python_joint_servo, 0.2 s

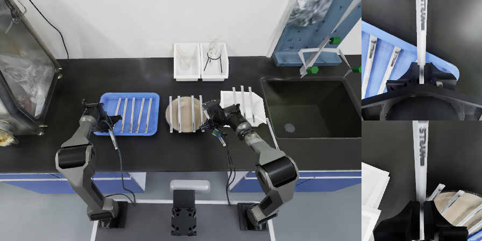R joints 22 101 -75 1 50 -3, 373 -140 128, 32 13 -94, -41 91 -1, 4. L joints 9 109 -74 2 53 -20, 377 366 67, 13 7 -99, -47 88 0, 6. Camera -82 -7 970, 49 2 -87, 1 -100 -1
right.servo_j([0.387, 1.759, -1.308, 0.024, 0.870, -0.049])
right.gripper.move(0.004)
left.servo_j([0.164, 1.894, -1.286, 0.043, 0.925, -0.357])
left.gripper.move(0.006)

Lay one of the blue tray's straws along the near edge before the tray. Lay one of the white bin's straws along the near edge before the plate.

right.servo_j([0.475, 1.732, -1.176, 0.048, 0.766, -0.108])
right.gripper.move(0.000)
left.servo_j([0.128, 1.824, -1.156, 0.071, 0.871, -0.523])
left.gripper.move(0.000)
